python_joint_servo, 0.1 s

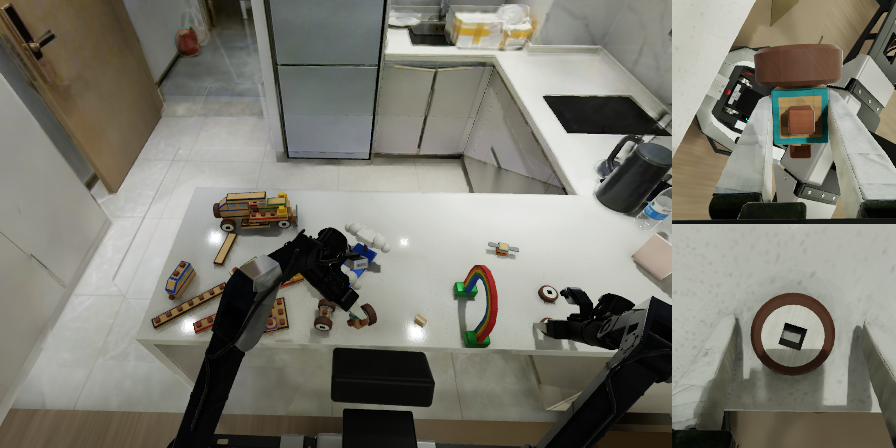R joints -40 125 -57 -6 20 -36, 357 -551 19, 51 0 -86, 1 -100 1, 75. L joints -35 130 -112 60 -39 8, 300 11 179, -25 -62 -74, -62 -49 62, 31. Camera -76 50 957, 64 2 -77, 4 -100 1
right.servo_j([-0.694, 2.186, -0.987, -0.102, 0.347, -0.632])
right.gripper.move(0.075)
left.servo_j([-0.603, 2.265, -1.953, 1.039, -0.675, 0.132])
left.gripper.move(0.031)

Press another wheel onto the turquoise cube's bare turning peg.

right.servo_j([-0.690, 2.186, -0.988, -0.102, 0.346, -0.630])
right.gripper.move(0.035)
left.gripper.move(0.000)
